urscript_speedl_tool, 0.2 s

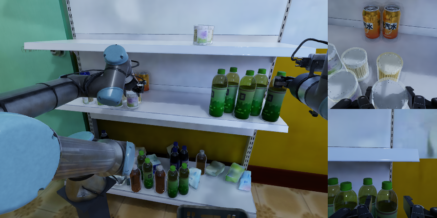R 425 150 585, 29 7 95, 96 0 -29, 56. L -157 282 826, 1 69 72, 100 0 -1, 58. Camera 908, 0 40 92, 100 1 0

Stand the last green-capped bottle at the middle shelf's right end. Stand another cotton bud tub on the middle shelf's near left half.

speedl(in_tool([0.000, 0.000, 0.000, 0.00, 0.00, 0.00]), a=5) # right
rq_move(92) # right
speedl(in_tool([-0.004, 0.000, 0.002, 0.00, 0.00, 0.00]), a=5) # left
rq_move(201) # left
